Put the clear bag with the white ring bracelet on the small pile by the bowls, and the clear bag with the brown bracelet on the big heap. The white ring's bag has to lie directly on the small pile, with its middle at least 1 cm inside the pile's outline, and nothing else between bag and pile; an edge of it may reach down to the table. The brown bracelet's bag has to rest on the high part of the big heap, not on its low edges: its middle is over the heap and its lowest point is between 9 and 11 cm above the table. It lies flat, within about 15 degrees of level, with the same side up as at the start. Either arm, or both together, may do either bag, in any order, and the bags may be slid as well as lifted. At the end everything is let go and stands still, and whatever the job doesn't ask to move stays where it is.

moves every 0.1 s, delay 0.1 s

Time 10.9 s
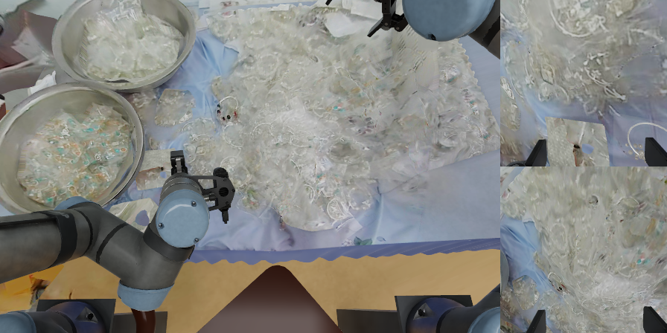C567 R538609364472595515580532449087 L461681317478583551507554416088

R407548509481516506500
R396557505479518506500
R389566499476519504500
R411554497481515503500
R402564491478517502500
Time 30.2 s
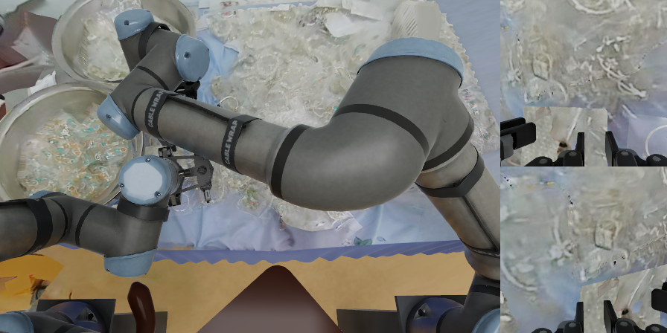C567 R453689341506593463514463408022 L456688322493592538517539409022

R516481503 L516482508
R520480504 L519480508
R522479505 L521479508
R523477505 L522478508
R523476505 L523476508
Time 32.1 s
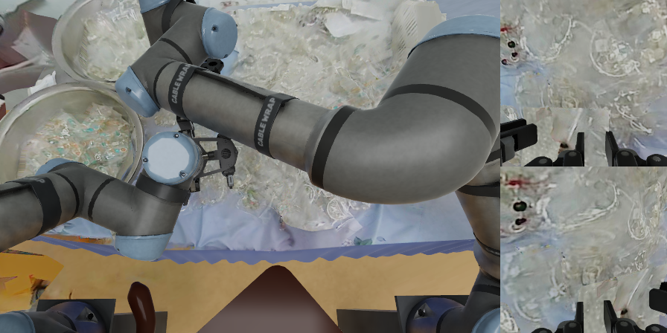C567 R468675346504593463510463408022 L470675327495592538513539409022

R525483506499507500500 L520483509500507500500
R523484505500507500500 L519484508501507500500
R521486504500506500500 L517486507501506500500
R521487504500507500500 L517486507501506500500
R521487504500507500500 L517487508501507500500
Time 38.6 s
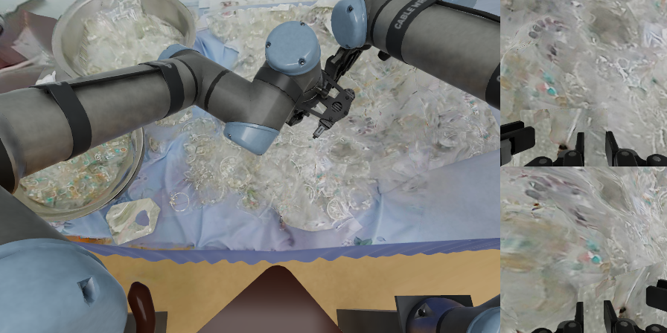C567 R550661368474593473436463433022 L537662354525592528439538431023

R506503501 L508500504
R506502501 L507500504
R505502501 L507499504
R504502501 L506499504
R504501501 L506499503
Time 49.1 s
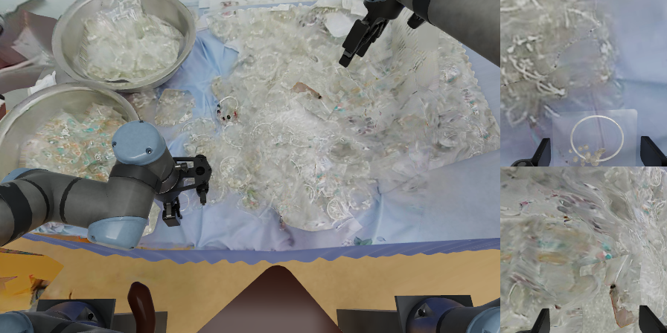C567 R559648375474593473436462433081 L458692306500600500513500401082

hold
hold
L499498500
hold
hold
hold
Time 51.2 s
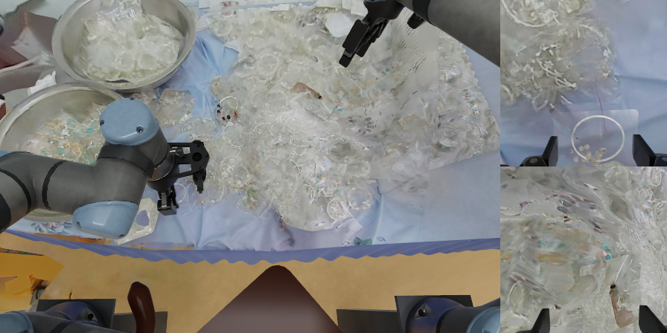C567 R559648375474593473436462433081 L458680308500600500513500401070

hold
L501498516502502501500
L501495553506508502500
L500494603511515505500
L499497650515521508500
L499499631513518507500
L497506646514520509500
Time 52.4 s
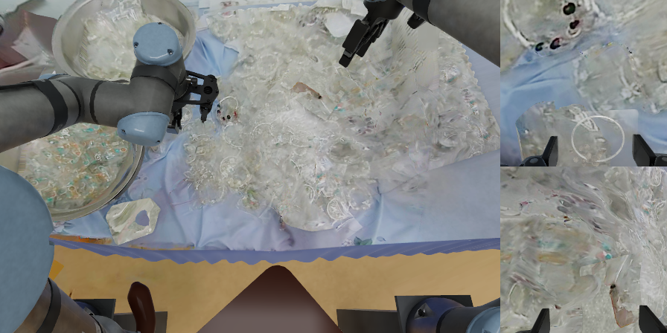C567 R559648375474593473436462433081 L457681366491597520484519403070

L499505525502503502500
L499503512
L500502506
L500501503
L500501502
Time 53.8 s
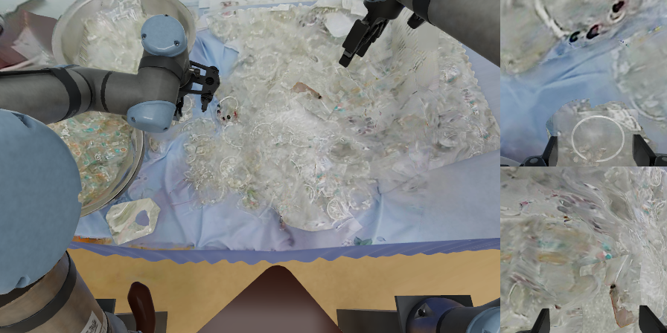C567 R559648375474593473436462433081 L457684372490597523481520404070

L500506498
L500506498
L500506498
L500506498
L500506498
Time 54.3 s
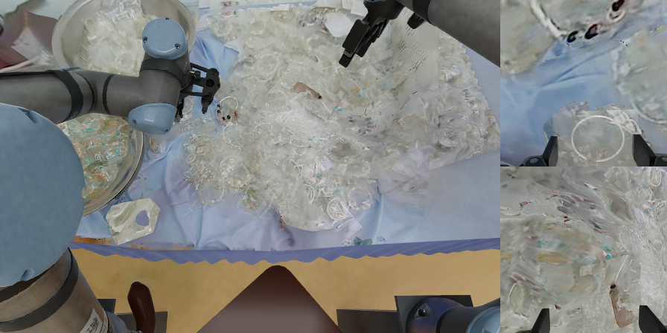C567 R559648375474593473436462433081 L457685372490597523481520404070

L500505498
L500504498
L500504498
L500504499
L500504499
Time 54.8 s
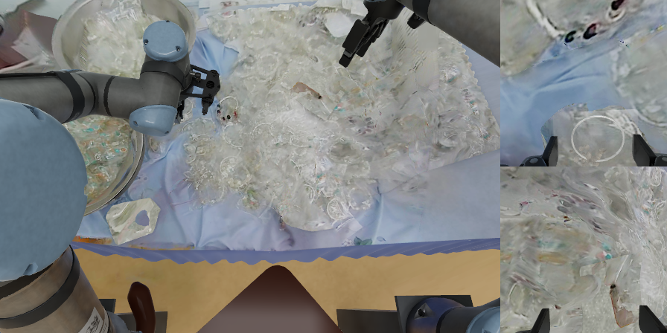C567 R559648375474593473436462433081 L457686372490597523481520404070

L500504499
L500504499
L500504499
L500504499
L500504499
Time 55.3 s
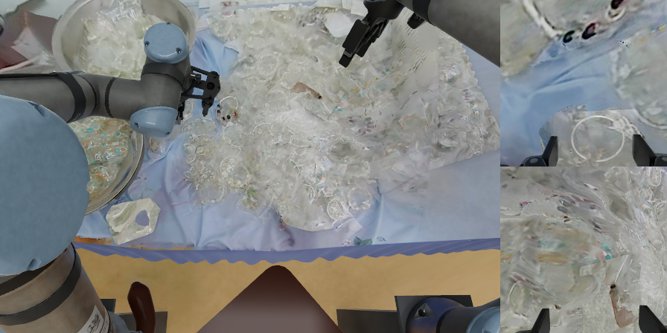C567 R559648375474593473436462433081 L457688372490597523481520404070

L500503499
L500502499
hold
hold
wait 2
L500500499500500500512
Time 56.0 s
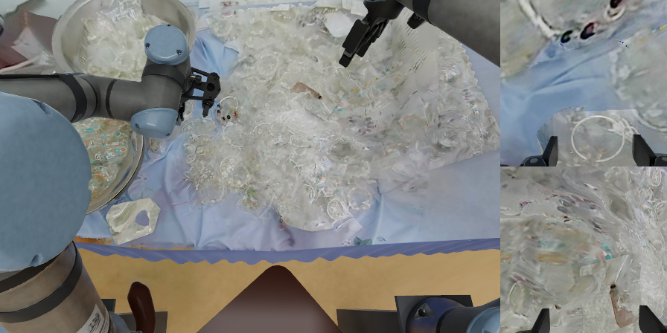C567 R559648375474593473436462433081 L457688372490597522481520404070

L500499499500500500512
L500499500500500500512
L500499500500500500512
hold
hold
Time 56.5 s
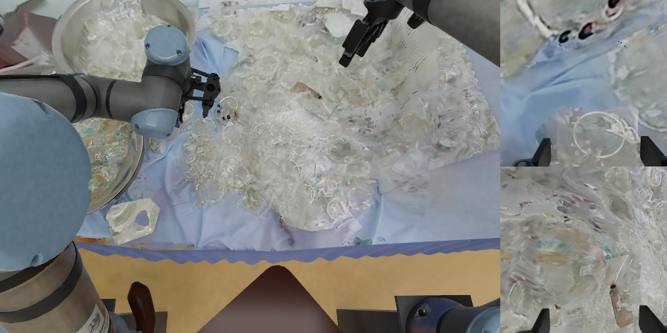C567 R559648375474593473436462433081 L457688372490597522481520404081

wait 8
L501498500
L501496500
L504486499
L506477498
L512463495
L518453493
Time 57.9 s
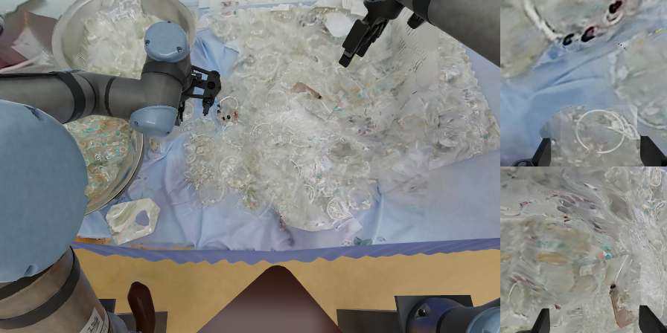C567 R559648375474593473436462433081 L458684372490597522481520404081

L522448491
L525446489
L519459491
L513472493
L508485496
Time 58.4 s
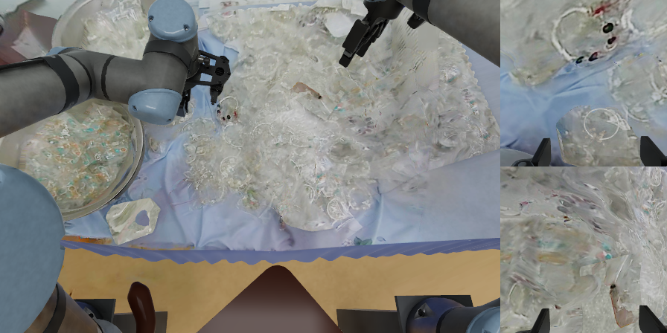C567 R559648375474593473436462433081 L464670369490597522481520404081

L504493498
L502497499
hold
hold
hold
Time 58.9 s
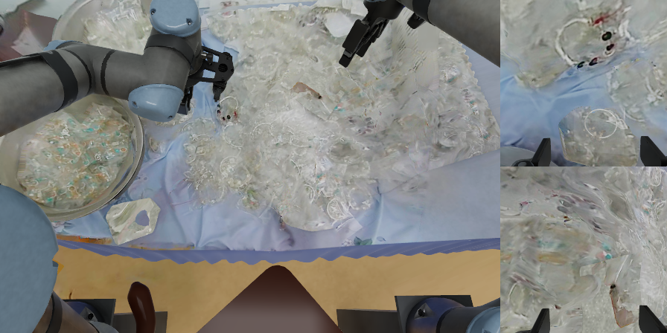C567 R559648375474593473436462433081 L465668369490597522481520404081

hold
hold
hold
hold
hold
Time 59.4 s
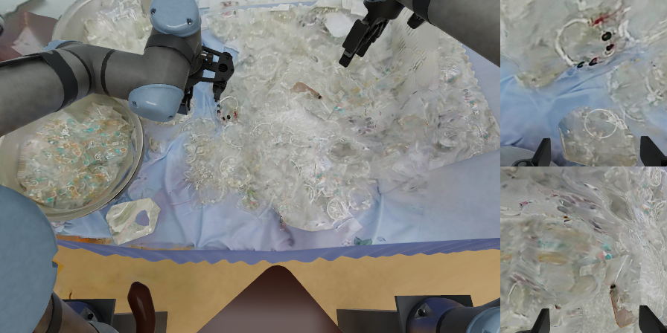C567 R559648375474593473436462433081 L465668369490597522481520404081

hold
hold
hold
hold
hold
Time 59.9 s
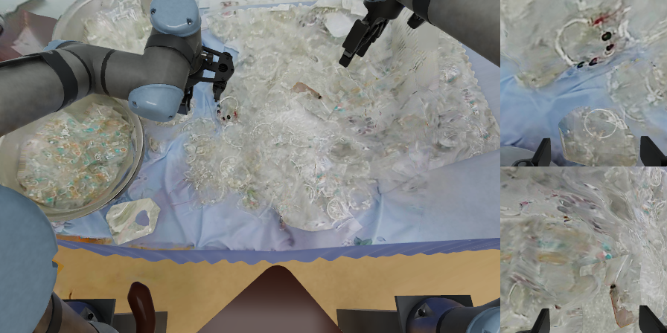C567 R559648375474593473436462433081 L465668369490597522481520404081

done
